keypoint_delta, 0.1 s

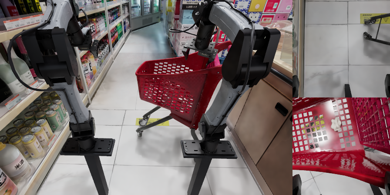R 235 259 697, 6 91 42, 89 15 -44, 94. L -285 238 713, 1 89 45, 100 0 -2, 98. Camera 971, 0 56 83, 100 1 0

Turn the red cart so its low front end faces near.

R477509512538494518490506471
